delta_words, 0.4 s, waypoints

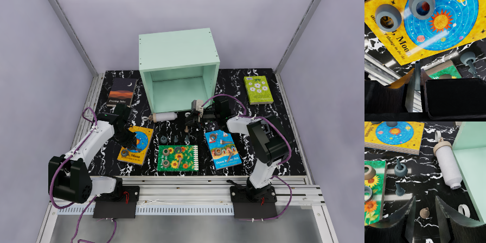R 3 841 496, -96 25 10, 8 -9 99, 28. L -249 861 371, -2 99 12, 52 -9 85, 9. Camera 957, -2 86 51, 100 2 0

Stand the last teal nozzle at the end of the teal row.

R right 55 down 8 near 46 tipaway 6 ccw 12 tipright 19 open 1 L right 65 up 35 away 25 tipaway 17 cw 14 tipleft 7 close 8
